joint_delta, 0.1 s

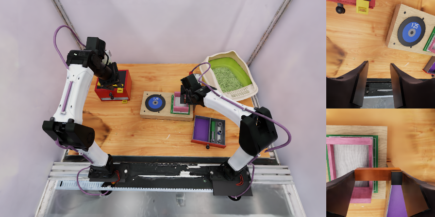R joints 32 98 73 -32 23 28, 370 -127 116, 63 -5 -78, -5 -100 2, 75. L joints -5 96 111 -78 4 -19, 347 254 272, 43 -11 -90, 18 -96 20, 39. Camera -115 11 854, 50 2 -86, 2 -100 -2

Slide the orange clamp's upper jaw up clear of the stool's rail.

R497491515495501495459 L500500500500500500501
